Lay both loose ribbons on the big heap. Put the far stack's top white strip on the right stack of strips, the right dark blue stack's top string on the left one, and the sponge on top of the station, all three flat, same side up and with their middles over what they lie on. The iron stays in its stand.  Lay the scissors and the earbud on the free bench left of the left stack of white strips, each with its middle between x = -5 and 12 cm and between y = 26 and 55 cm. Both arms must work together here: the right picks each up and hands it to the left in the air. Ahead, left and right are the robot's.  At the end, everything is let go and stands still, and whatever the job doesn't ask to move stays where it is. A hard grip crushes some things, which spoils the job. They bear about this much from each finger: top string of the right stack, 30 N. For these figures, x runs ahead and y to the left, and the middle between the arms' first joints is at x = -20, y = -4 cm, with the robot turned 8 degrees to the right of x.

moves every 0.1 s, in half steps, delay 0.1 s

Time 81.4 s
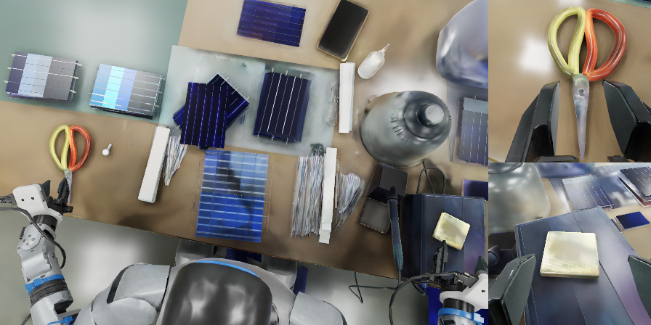C581 R609685237539541583590502456073e551656173 L391705274486553583599500516034e420664203

hold
hold
hold
hold
hold
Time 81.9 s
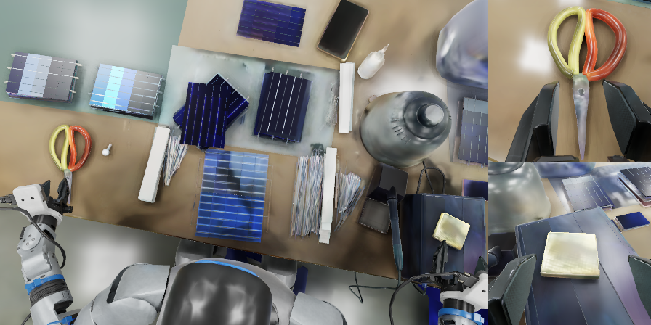C581 R609685237539541582590502456073e551657173 L391705274486553583599500516034e420664203

hold
hold
hold
hold
hold
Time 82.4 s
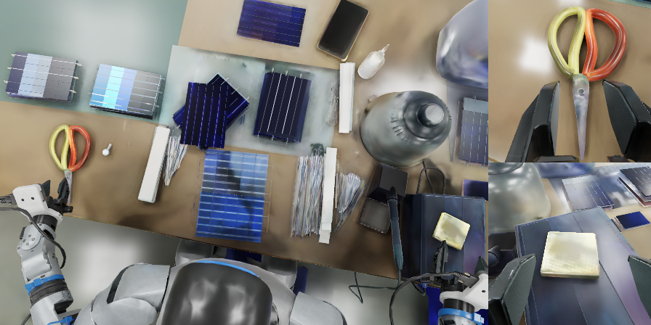C581 R609685237539541582590503456073e551657173 L391705274486553583599500516034e420664203

hold
hold
